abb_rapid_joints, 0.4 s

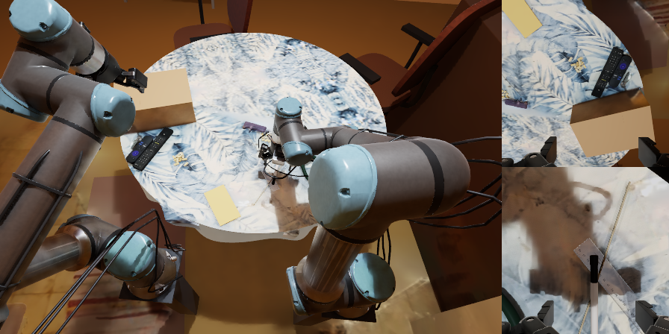R joints 103 -80 124 -134 -90 22, 412 -74 56, 0 0 -100, 16 99 0, 88. L joints 73 -125 111 -103 -82 -16, 376 366 425, 47 0 -88, -2 100 -1, 87. Camera -177 4 952, 54 2 -84, 8 -100 3
T_ROB_R: MoveAbsJ [102.9,-80.4,124.2,-133.9,-90.1,22.4], vmax, fine, tool0;
T_ROB_R: g_MoveTo 87.6;
T_ROB_L: MoveAbsJ [72.9,-125.4,111.4,-102.7,-82.1,-16.3], vmax, fine, tool0;
T_ROB_L: g_MoveTo 87.3;

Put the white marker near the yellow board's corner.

T_ROB_R: MoveAbsJ [103.4,-80.1,124.4,-134.3,-90.4,23.1], vmax, fine, tool0;
